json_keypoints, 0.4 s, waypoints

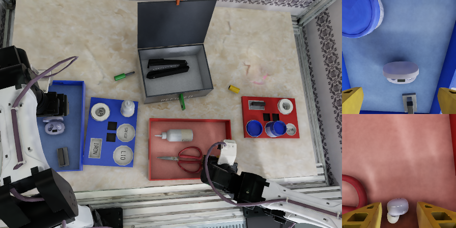R 172 -108 24, 49 0 -87, -10 -99 -6, 34. L 329 416 111, 0 1 -100, 4 -100 -1, 72. Camera 153 202 860, 20 -19 -96, -5 -98 19
{"right": {"points": [112.9, -108.4, 128.6, 174.6, -81.3, 25.8, 169.2, -134.5, 22.4]}, "left": {"points": [329.3, 415.1, 231.0, 331.0, 370.1, 110.6, 327.8, 461.9, 111.3]}}

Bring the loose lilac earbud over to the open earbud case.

{"right": {"points": [113.6, -108.2, 126.5, 173.9, -80.9, 22.8, 168.2, -134.9, 19.5]}, "left": {"points": [329.2, 415.0, 231.2, 330.8, 370.1, 110.8, 327.7, 461.8, 111.6]}}
